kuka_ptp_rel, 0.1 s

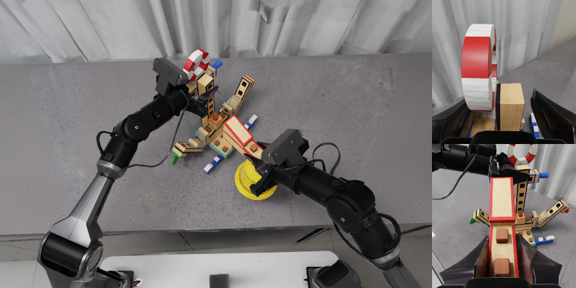R joints 32 59 -73 16 45 -14, 255 -86 281, 65 60 -47, 67 -75 -2, 31. L joints -21 94 -91 -52 26 54, 458 26 267, 71 -65 -27, -68 -73 0, 66. Camera -6 -8 888, 42 1 -91, -2 -100 -2

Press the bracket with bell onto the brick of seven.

R: GRIP(0.0)
L: GRIP(62.3)
